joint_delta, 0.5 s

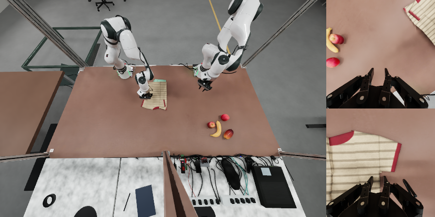R joints 82 23 -35 -138 30 153 23, 351 -198 16, -1 -2 -100, -1 -100 2, 38. L joints -40 -25 17 -147 9 123 15, 375 385 243, 0 1 -100, -70 -72 0, 39. Camera 877 -12 1040, -35 1 -94, 1 100 0

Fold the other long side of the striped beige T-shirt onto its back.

R490498511497504513496499 L500500500500500500500499
